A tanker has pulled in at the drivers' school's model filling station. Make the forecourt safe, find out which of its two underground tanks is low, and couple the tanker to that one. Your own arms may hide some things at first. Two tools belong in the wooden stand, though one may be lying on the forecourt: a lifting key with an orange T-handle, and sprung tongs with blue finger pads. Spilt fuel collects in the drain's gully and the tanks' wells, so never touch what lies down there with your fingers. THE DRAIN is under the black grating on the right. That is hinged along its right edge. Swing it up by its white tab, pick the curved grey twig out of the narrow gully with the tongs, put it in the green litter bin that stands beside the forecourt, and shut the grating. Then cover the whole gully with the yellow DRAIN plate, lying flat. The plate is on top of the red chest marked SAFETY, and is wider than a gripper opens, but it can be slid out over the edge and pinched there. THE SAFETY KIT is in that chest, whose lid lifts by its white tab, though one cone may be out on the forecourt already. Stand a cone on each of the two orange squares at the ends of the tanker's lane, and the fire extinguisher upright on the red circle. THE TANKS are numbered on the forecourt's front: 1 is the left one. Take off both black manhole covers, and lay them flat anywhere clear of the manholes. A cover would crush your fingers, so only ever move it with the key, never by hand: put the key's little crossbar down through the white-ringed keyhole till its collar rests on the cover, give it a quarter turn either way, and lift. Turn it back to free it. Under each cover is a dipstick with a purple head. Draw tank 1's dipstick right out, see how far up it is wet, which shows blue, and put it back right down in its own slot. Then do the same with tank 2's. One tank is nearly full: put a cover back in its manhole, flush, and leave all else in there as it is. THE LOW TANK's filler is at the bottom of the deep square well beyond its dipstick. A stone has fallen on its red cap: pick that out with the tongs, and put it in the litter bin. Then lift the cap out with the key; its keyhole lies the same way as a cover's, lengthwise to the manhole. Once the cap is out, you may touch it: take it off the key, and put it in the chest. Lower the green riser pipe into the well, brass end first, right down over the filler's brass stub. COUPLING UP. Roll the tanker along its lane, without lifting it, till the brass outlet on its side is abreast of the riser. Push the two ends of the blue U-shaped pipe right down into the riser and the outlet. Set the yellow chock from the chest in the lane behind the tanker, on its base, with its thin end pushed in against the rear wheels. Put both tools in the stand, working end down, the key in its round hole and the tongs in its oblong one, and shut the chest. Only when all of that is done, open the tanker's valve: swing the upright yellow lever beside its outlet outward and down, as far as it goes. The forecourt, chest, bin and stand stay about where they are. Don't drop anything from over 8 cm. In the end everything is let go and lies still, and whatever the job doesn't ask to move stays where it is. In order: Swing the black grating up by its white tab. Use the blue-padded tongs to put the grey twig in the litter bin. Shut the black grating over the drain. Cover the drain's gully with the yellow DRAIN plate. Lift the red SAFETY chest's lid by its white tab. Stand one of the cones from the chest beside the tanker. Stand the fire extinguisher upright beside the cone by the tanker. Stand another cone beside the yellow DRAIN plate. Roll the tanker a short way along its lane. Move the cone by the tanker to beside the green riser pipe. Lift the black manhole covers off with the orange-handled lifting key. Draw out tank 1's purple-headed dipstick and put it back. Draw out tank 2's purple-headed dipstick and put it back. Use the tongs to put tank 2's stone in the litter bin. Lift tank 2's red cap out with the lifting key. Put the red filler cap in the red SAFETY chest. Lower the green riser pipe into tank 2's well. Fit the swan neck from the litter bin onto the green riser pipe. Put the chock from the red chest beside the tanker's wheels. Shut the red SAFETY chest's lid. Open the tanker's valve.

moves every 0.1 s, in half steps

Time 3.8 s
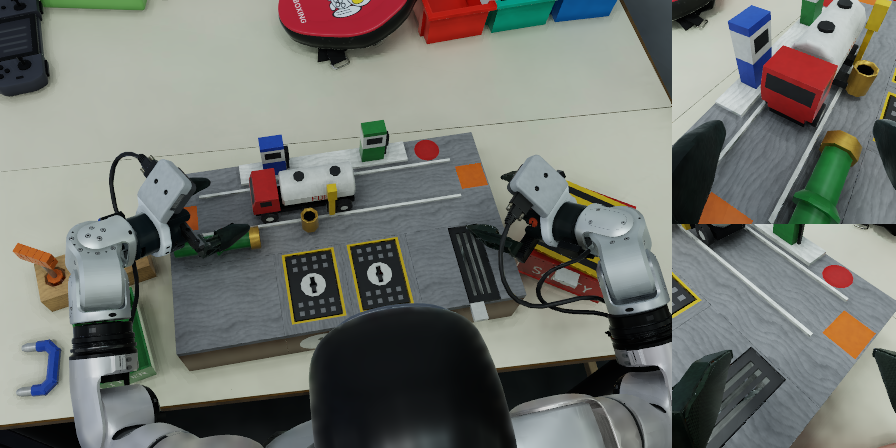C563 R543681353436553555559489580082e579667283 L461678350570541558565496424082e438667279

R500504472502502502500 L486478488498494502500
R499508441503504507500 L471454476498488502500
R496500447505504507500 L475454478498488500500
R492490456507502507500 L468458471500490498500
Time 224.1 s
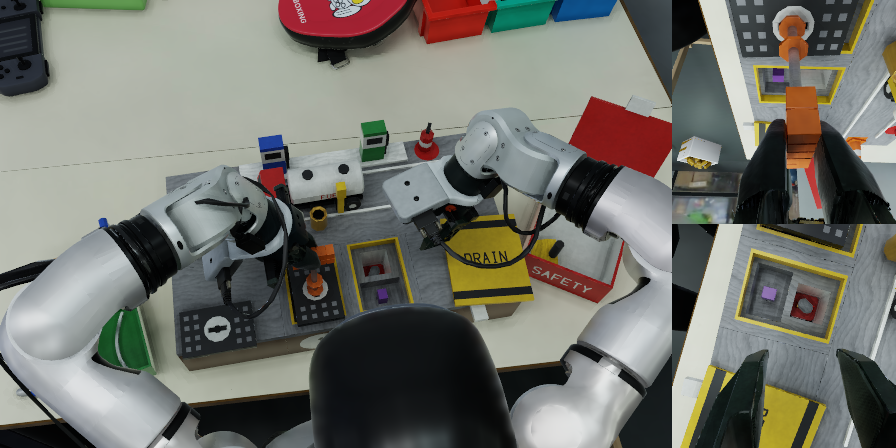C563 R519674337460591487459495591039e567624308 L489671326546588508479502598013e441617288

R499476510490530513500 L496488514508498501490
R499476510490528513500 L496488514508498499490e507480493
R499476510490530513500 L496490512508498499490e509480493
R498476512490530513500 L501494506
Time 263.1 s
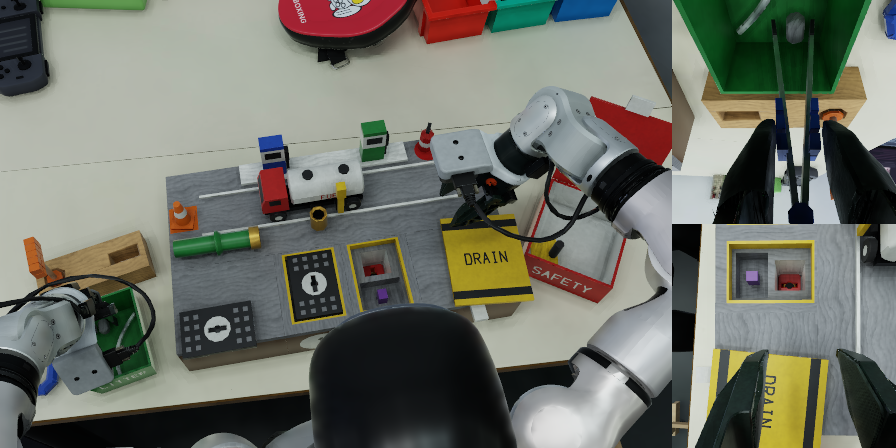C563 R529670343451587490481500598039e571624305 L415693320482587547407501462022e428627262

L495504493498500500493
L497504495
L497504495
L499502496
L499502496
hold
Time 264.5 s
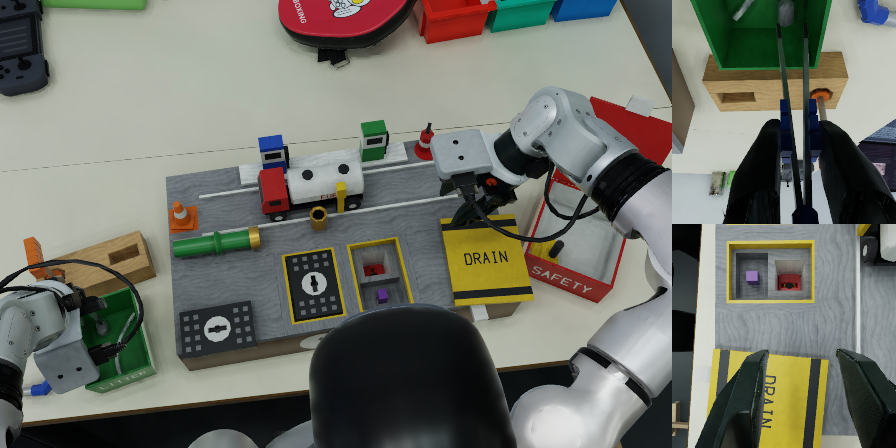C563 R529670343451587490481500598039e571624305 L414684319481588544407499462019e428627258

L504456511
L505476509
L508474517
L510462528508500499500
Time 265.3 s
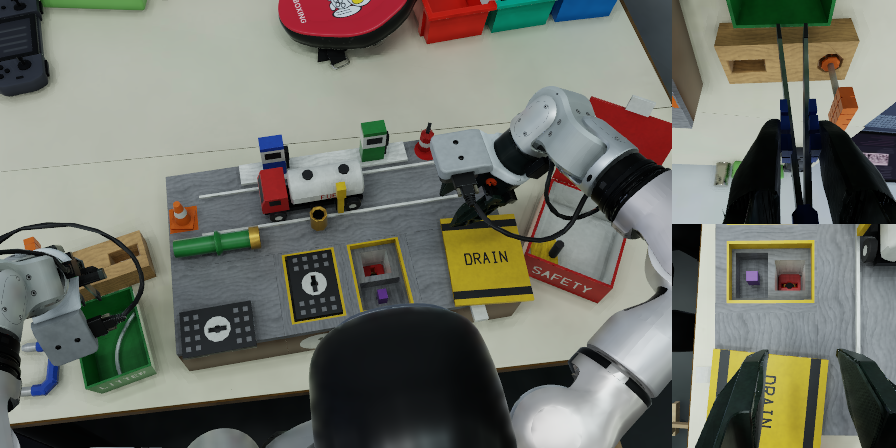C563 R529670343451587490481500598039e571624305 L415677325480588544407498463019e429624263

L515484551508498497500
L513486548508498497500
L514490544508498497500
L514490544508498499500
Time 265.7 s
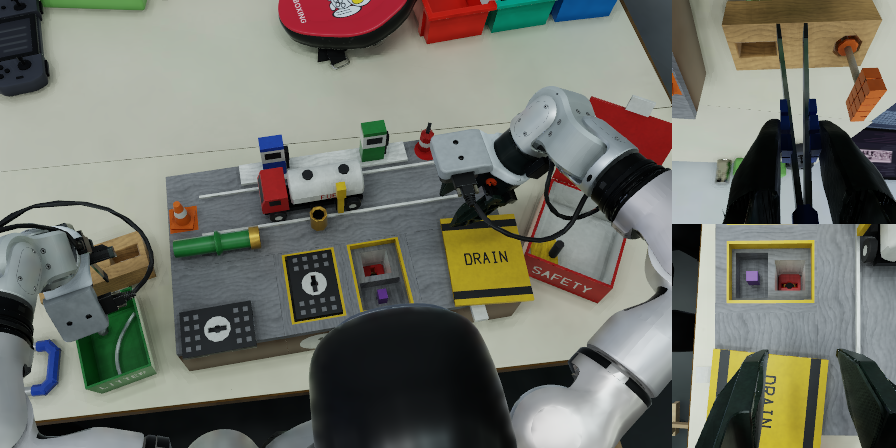C563 R529670343451587490481500598039e571624305 L417677331480587544407497462019e431622270

L514492544508500497500
L511494546510498498500
L511496546510498498500
L512496544510498498500
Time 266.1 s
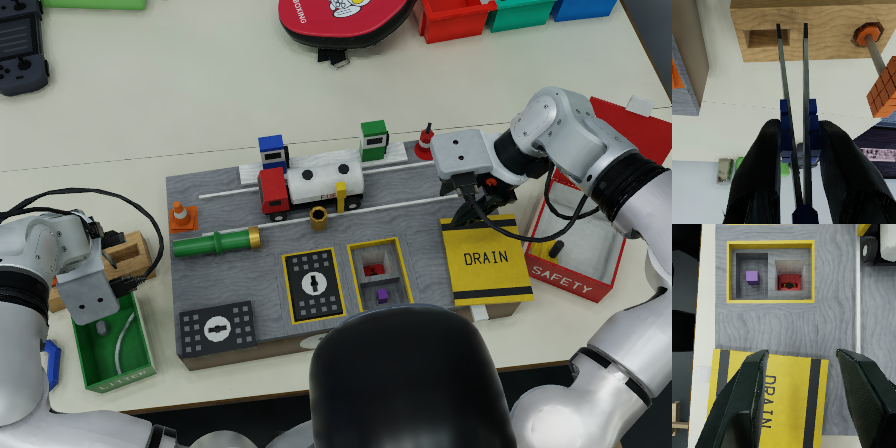C563 R529670343451587490481500598039e571624305 L418678336479587544408497462019e432622275

L511490536508500497500
L507492531508498497500
L510496530508498497500e502510514
L510498530508498497500e500510512
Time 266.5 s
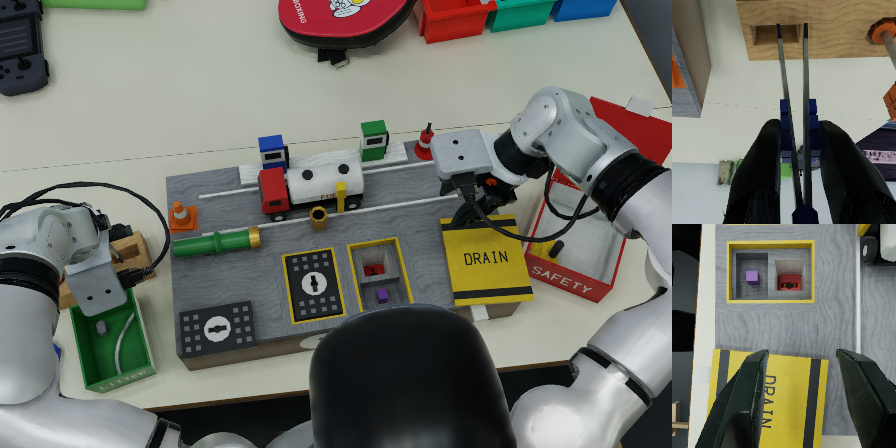C563 R529670343451587490481500598039e571624305 L419680339479587544408497462019e433622278

L508488527510500499500
L506484527512500502500
L505494523510500499500
L505500521508500499500
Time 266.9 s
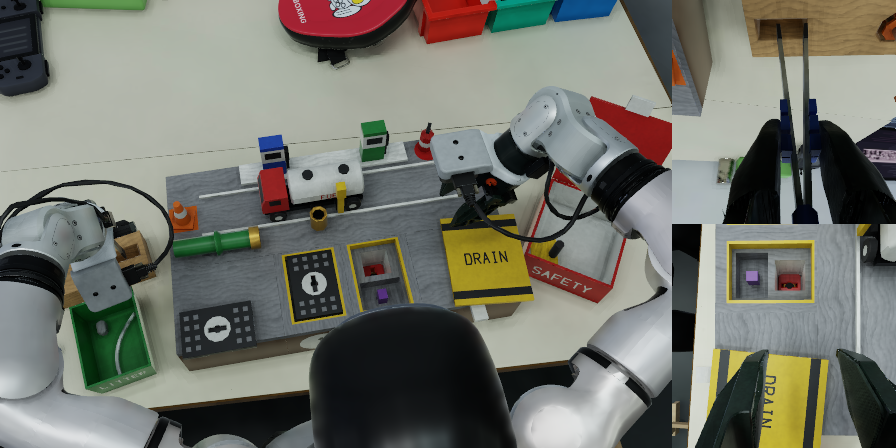C563 R529670343451587490481500598039e571624305 L419682341479587545408498461019e433624279

L507500521508502499500
L503492521508500499500
L503488519508500499500
L502484514508500501500
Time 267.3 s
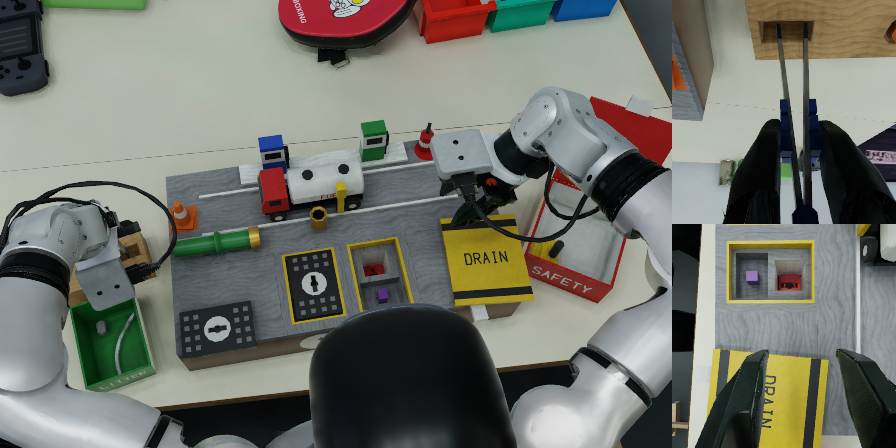C563 R529670343451587490481500598039e571624305 L420683342479587545408498461019e433624281

L504486513508500499500
L504486513506500499500
L504486515506500499500
L502488510
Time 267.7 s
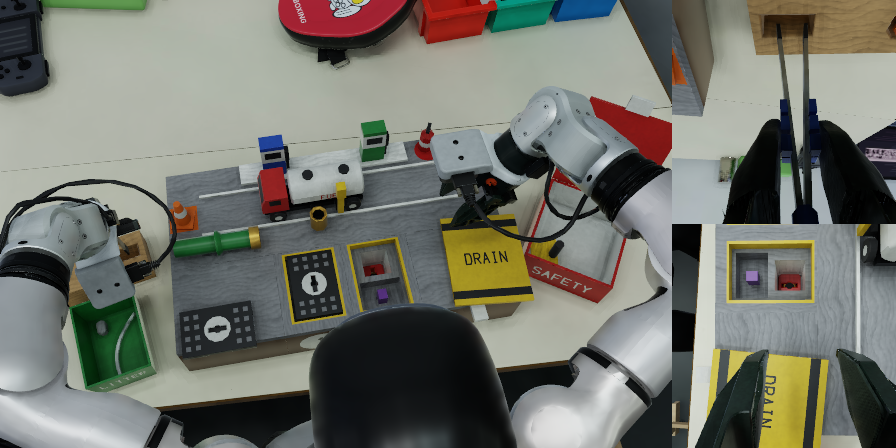C563 R529670343451587490481500598039e571624305 L420682343479586547408499461019e433624281

L503492507
L503494505
L504498503
hold
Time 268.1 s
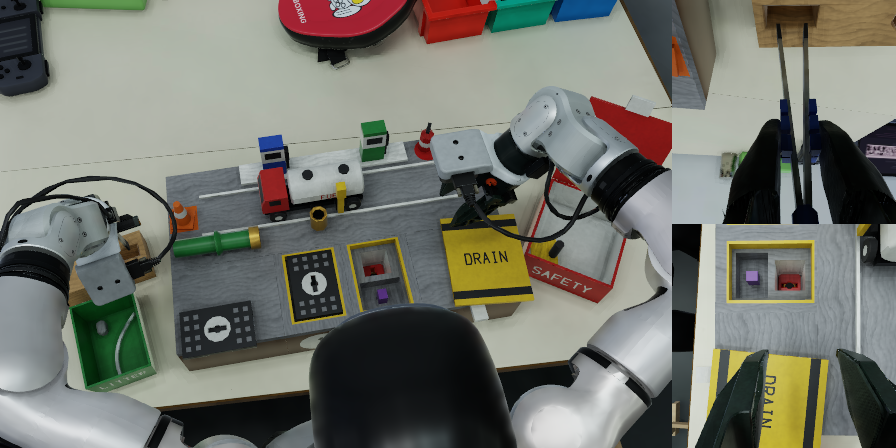C563 R529670343451587490481500598039e571624305 L420682344479585548408499461019e433624281

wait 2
L502506500498500500500
L502512500494500499500
L500520500
L494526497
L495530495
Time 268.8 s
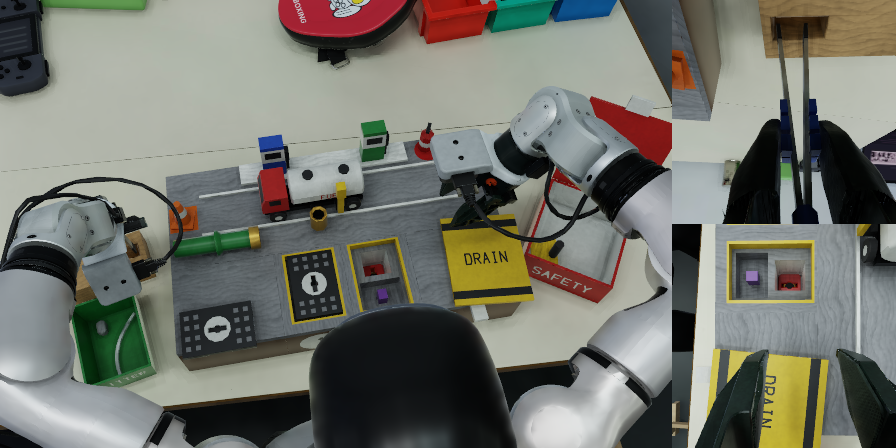C563 R529670343451587490481500598039e571624305 L421685344480587546407499462019e434625283

L494528497
L496520497
L496518497
L494520497
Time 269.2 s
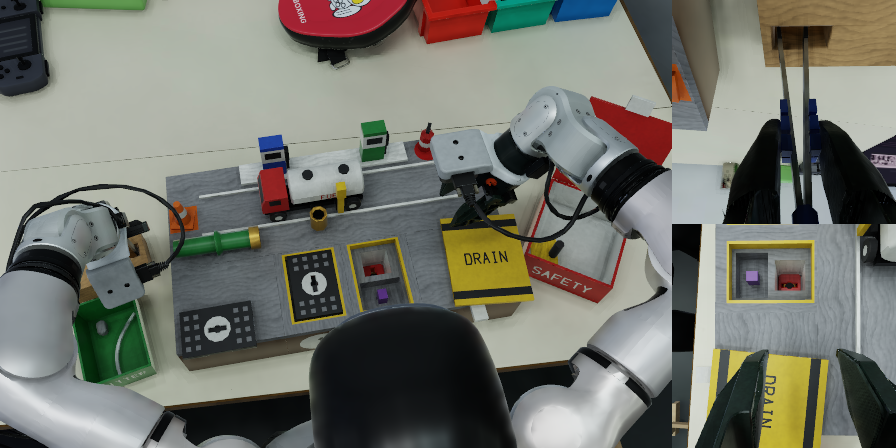C563 R529670343451587490481500598039e571624305 L421688344481586546408500462019e434626283

L495522495
L495520495
L494520497
L495522495
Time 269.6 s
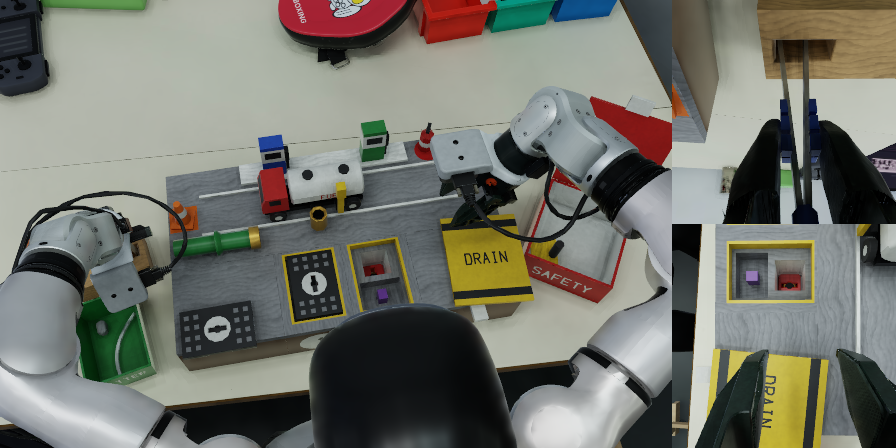C563 R529670343451587490481500598039e571624305 L422691344481587546408500462019e434628284

L494516497
L492508497
L493506495
L491504495
L491504495
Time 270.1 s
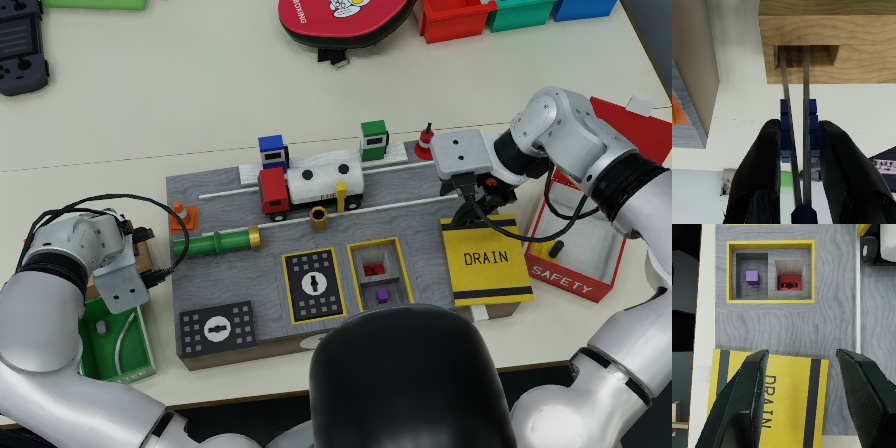C563 R529670343451587490481500598039e571624305 L422692344481587546408500462019e434628284

L491504495
L493504495
L494502497
L496502497
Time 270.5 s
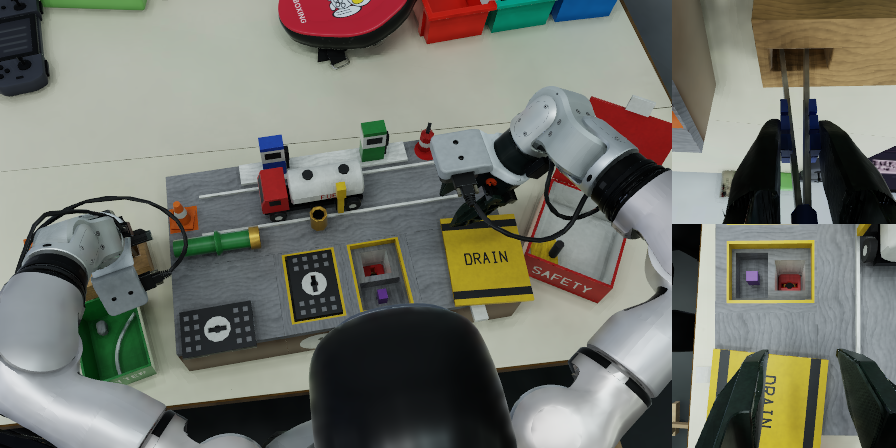C563 R529670343451587490481500598039e571624305 L421692344480587546408499462019e434628284

hold
hold
hold
hold
L500500500500500500517
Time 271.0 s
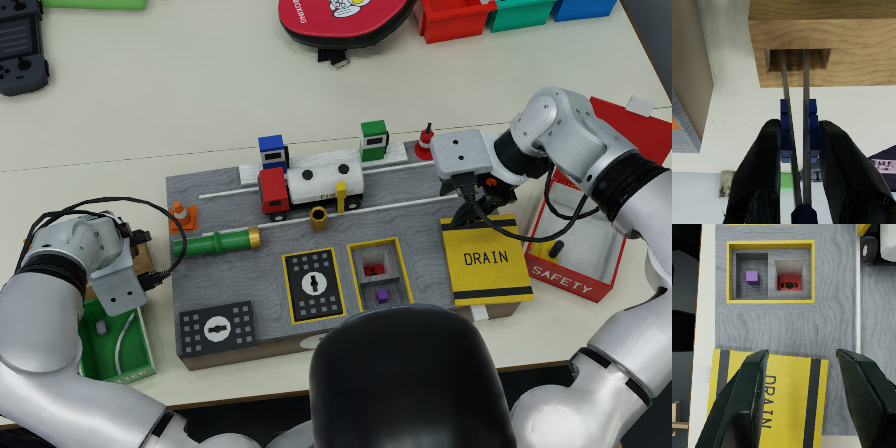C563 R529670343451587490481500598039e571624305 L421692344480587546408499462022e434628284

L500500500500500500517
L500500500500500500510
hold
hold
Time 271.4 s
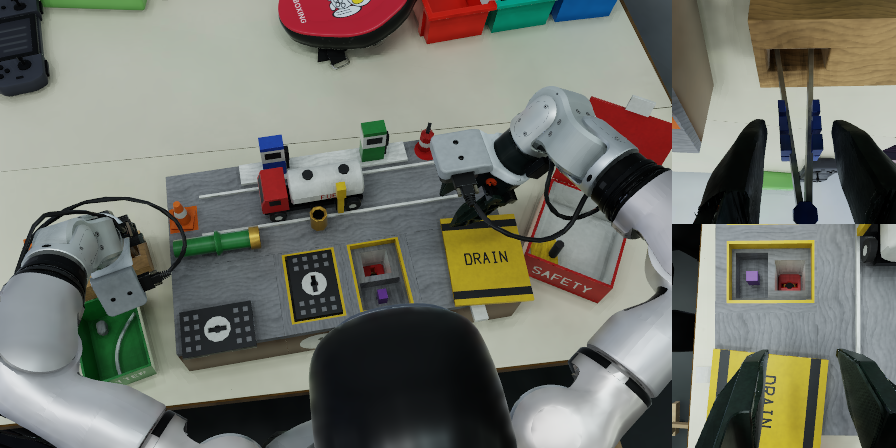C563 R529670343451587490481500598039e571624305 L421692344480587546408499462035e434628284

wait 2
L505486493
L508472485
L513464480
L517464478
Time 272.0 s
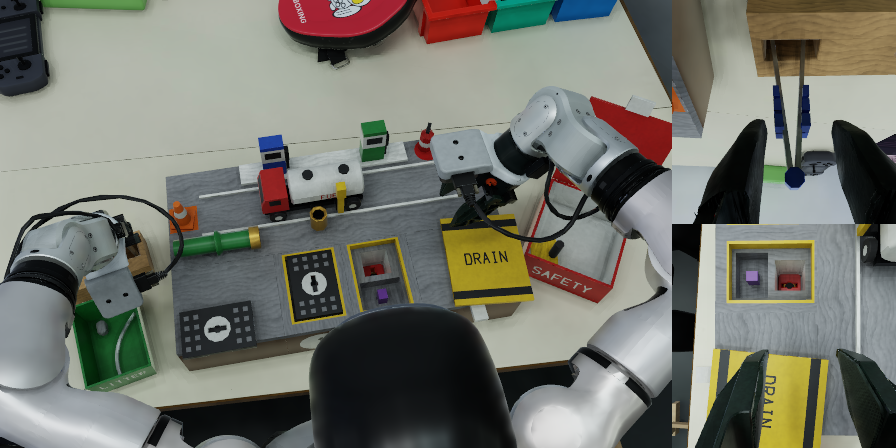C563 R529670343451587490481500598039e571624305 L421687341479586546408498461035e432626280

L509466477
L502466476
L493470479
L481476479
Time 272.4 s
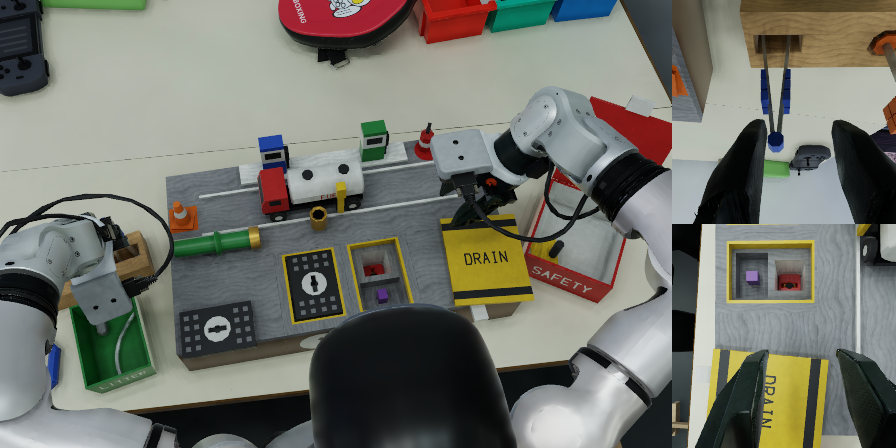C563 R529670343451587490481500598039e571624305 L419682337479586546408499461035e431624275

L476482482
L472484486498502500500
L471486488
L471488488
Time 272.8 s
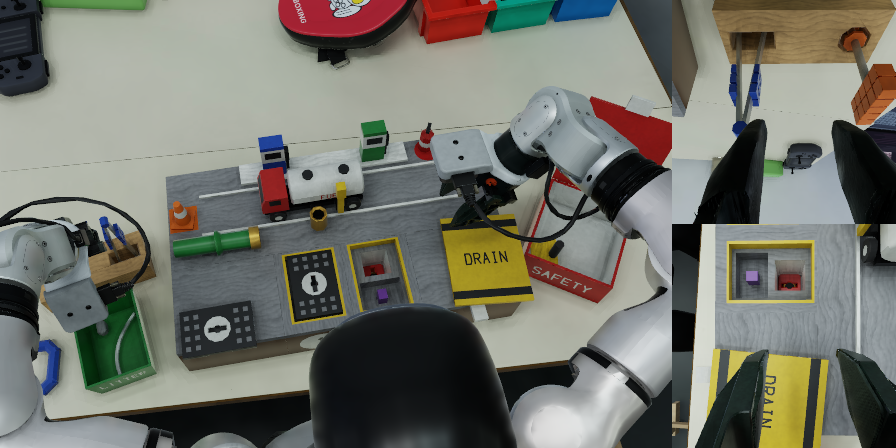C563 R529670343451587490481500598039e571624305 L414679334480587545408499461035e431623273

L471492488
L471494490498502498500
L469494491
L467496491
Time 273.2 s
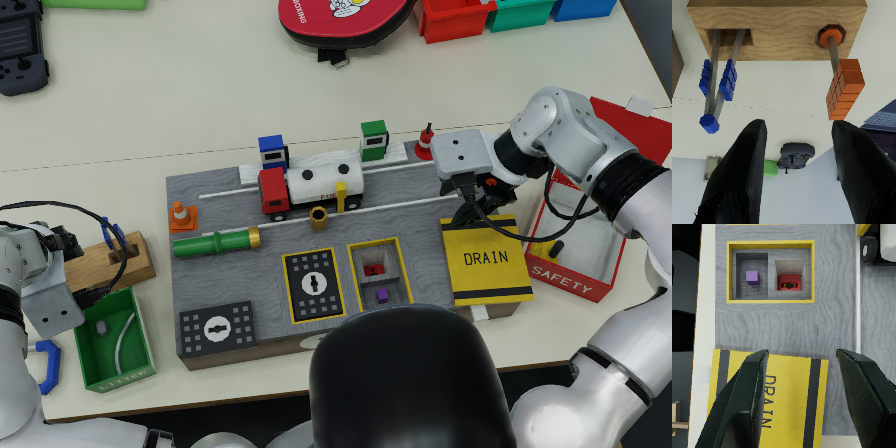C563 R529670343451587490481500598039e571624305 L409678332481587545408500461035e430623272

L469498491
L469502491
L481502495
L482506497496500501500
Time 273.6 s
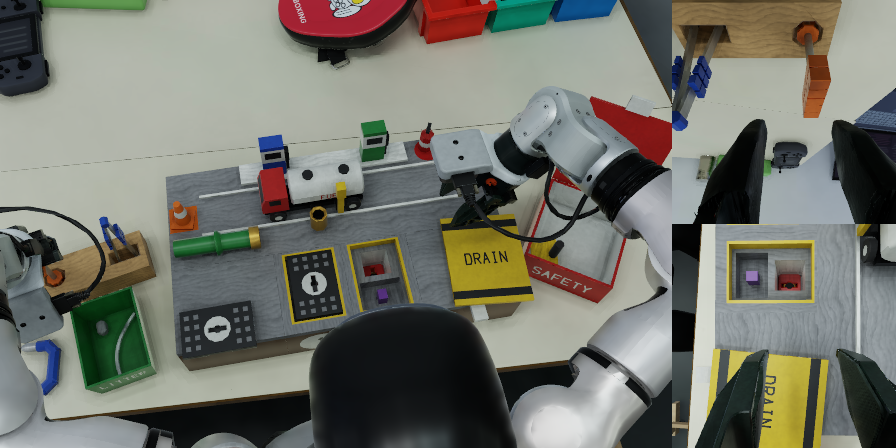C563 R529670343451587490481500598039e571624305 L404678330481587545408500461035e430624273

L484508500
L480508499
L486504498
L490506502
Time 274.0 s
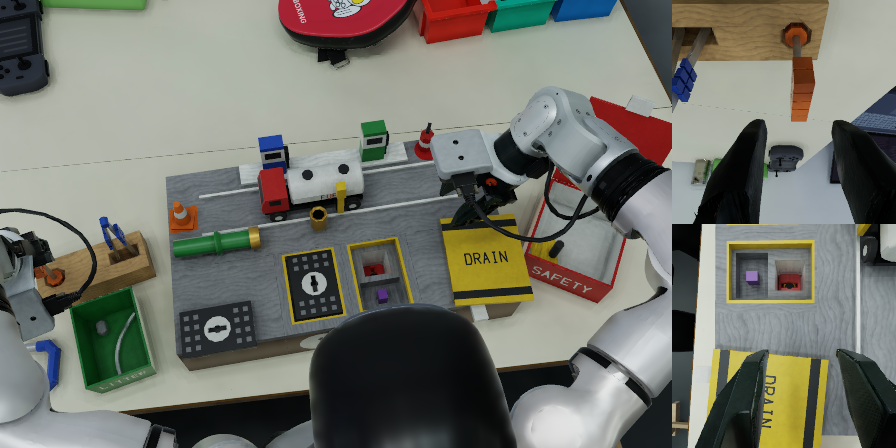C563 R529670343451587490481500598039e571624305 L401679330481588544408500461035e431624275

L491510505
L489512504
L489510504
L493506505
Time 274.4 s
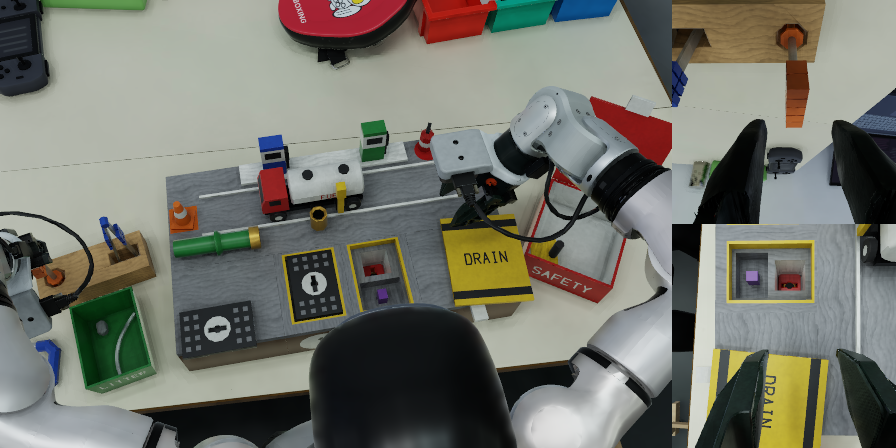C563 R529670343451587490481500598039e571624305 L399681331481588544408500461035e431625276

L495504503
hold
hold
hold
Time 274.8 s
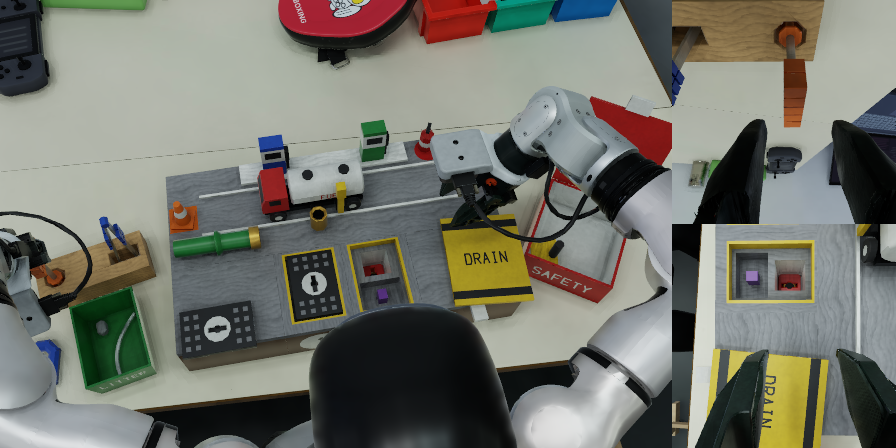C563 R529670343451587490481500598039e571624305 L399681331481588544408500461035e431625277

hold
hold
hold
L499514506
L496524512
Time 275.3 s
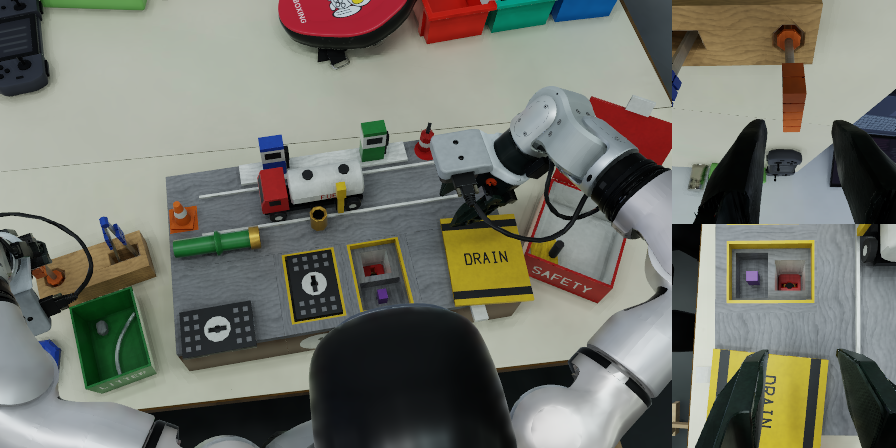C563 R529670343451587490481500598039e571624305 L399683331480588543408498461035e431626278

L498520512
L498514514
L500512512
L495512509
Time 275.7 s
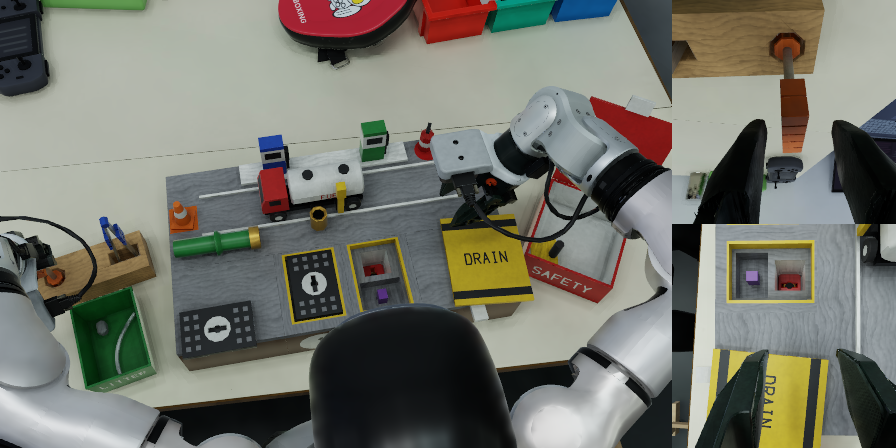C563 R529670343451587490481500598039e571624305 L398687333480588542407497462035e432629281

L500508512
L496510512
L499510510
L499506510
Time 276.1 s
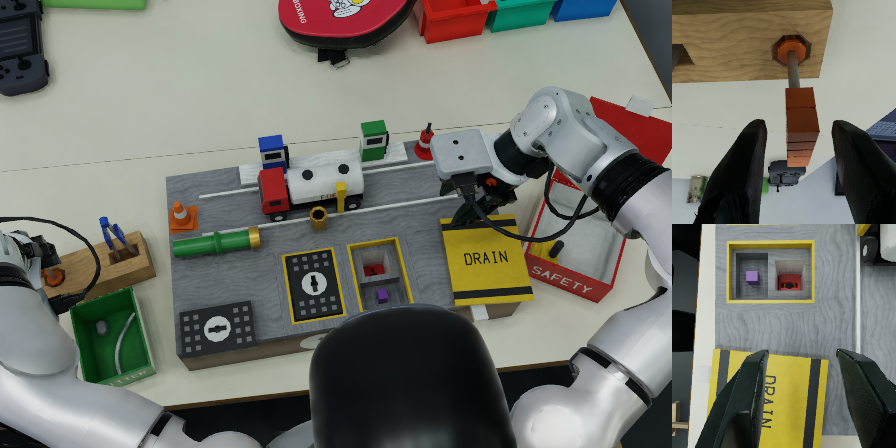C563 R529670343451587490481500598039e571624305 L398689334480588542407497462035e432630283

L499502508
L499500506
L499498504
L499498504502500498470
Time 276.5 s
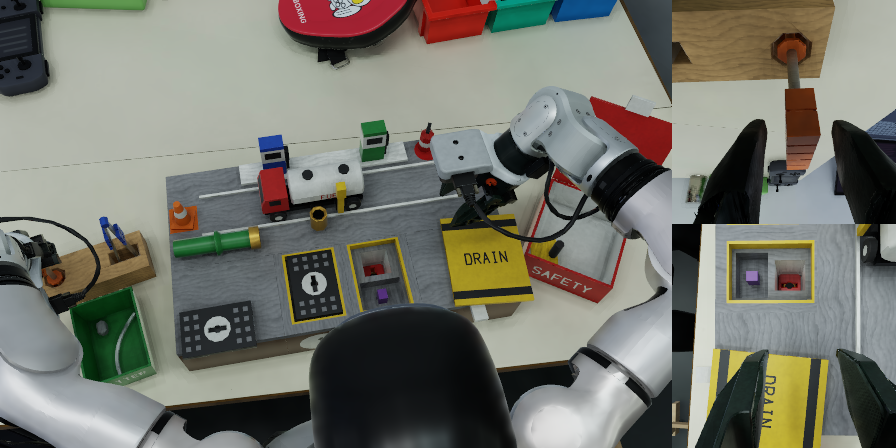C563 R529670343451587490481500598039e571624305 L398690335480588543407498462035e433631284

L502498502502500498470
L500498502502498498483
L498498500500498498494
L502498502500500498494
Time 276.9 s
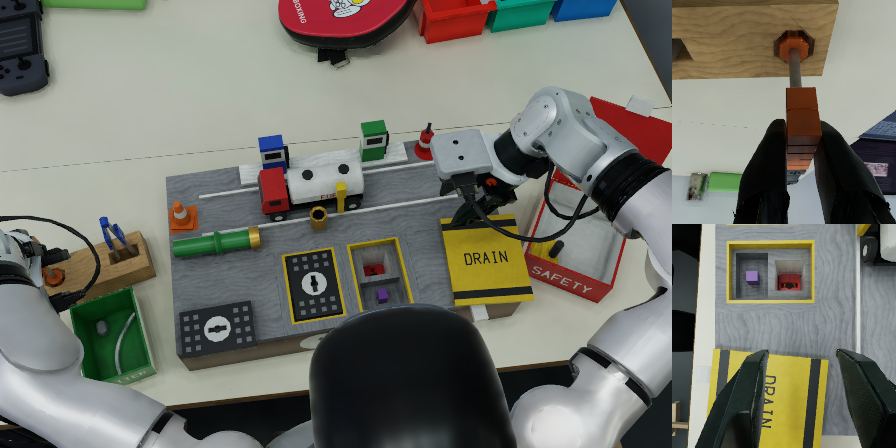C563 R529670343451587491481500598039e571624305 L398690335481588543407499462013e433631284

L500498500500500500494
hold
hold
hold
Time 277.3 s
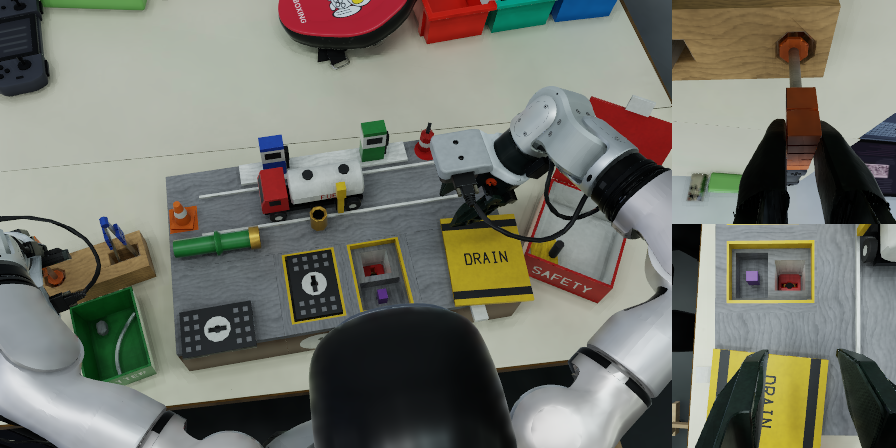C563 R528670343451587491481500598039e571624305 L398690335482588543407499462013e433631284

hold
R507504497500504502500 L500488500
R515506494499506504500 L500478500
R522510491499508506506 L500472498
R520512489497508506506 L499472496
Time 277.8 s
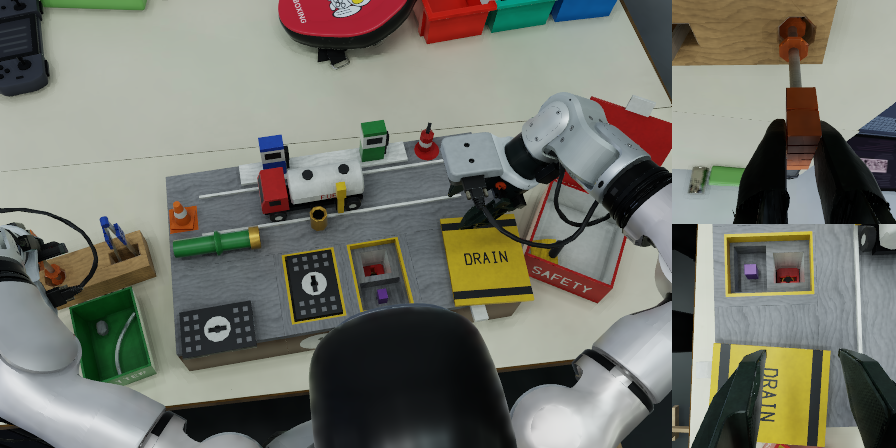C563 R532670342449586493485499599043e573624303 L398686336481588544407499462013e433629284

R518514487497508508500 L499472496
R518514487497506508500 L499472496
R520512487497506508500 L497472493
R518512487497506508500 L495472493
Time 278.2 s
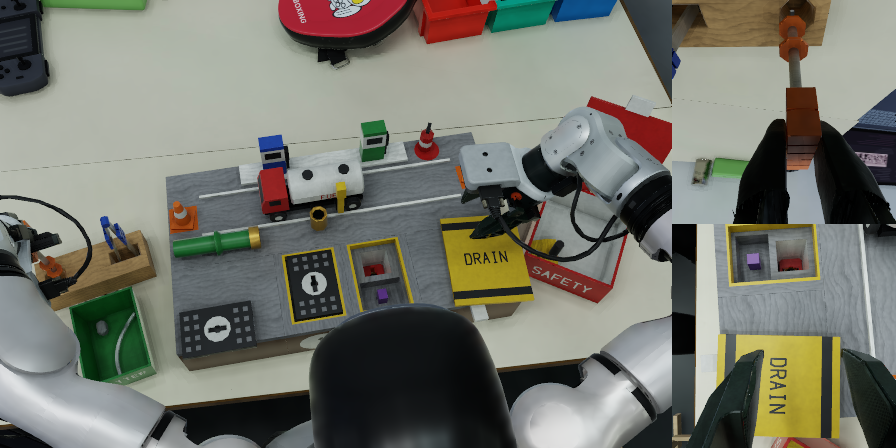C563 R535672341447585495489499599045e576625300 L398681336482588545407500462013e434627283

R510508489497504506500 L495484493
R501506492 L495494493
R499502496 L508472497
R499502496 L516442500498504502490
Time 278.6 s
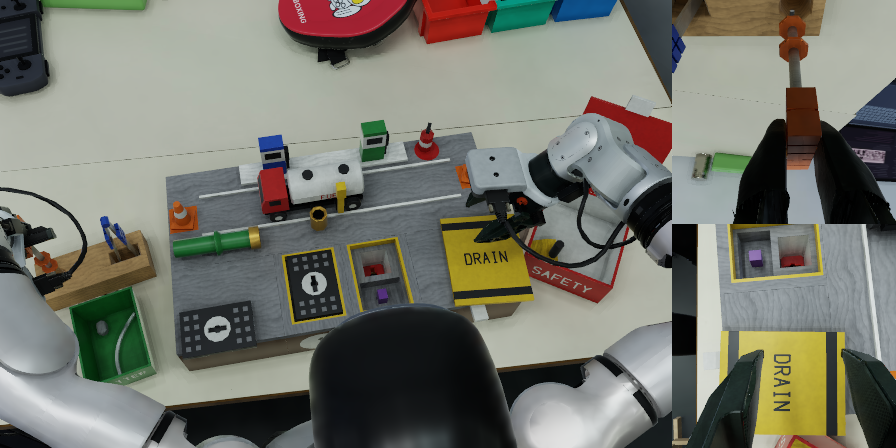C563 R536673340446584496490498599045e577625299 L399675336482587546407500462013e434625283

R499502496 L521434497
R499502496 L536450491494502501490
R499502496 L553462494494502501490
L577468499494504499490
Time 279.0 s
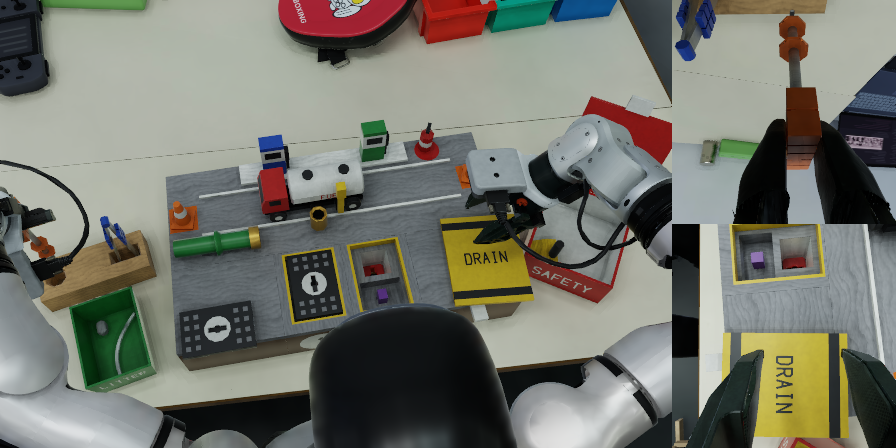C563 R536673340445583495490499600045e577625299 L404664335480587545408498462013e435619279

L562482503494506497490
L570486504497506495490
L574488503
L598482508501508496490
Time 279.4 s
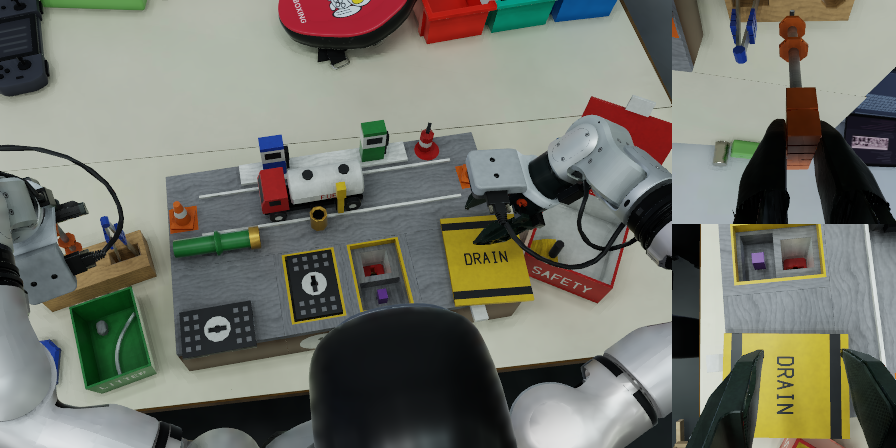C563 R536673340445583495490500600045e577625299 L414661335480588544407498462013e435616276

L574488507499508496490
L574490507501506496490
L578490505
L596490506501506496490
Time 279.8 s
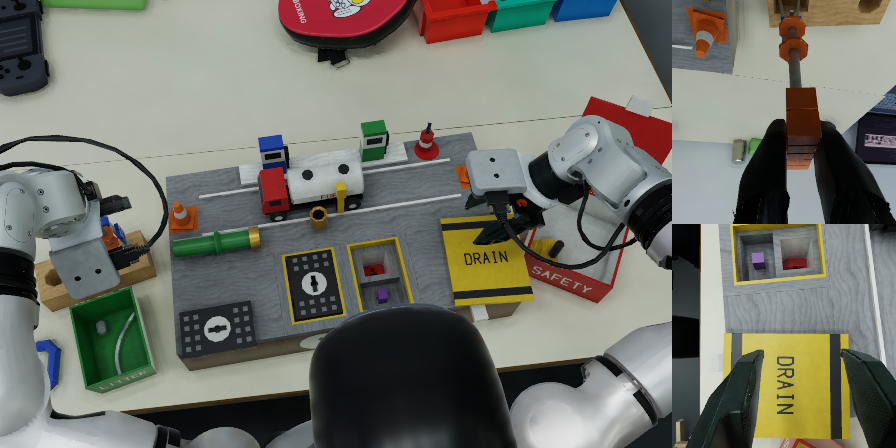C563 R536673340445583495490500600045e577625299 L427659336482588545407499464013e435615274

L568496504498506498490
L568498504498506498490
L576496505
L596496504
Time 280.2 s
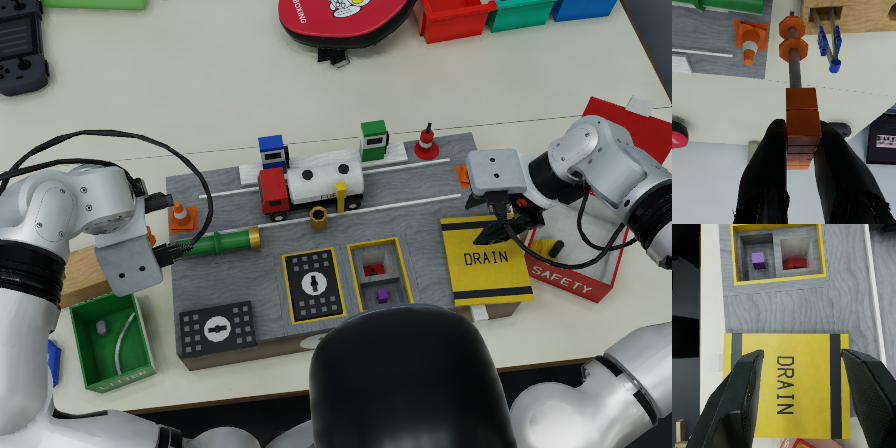C563 R536673340445583495490500600045e577625299 L438658336483588544406499466013e436613274

L570498502
L568500502
L574500503500504498490
L590500503500506498490
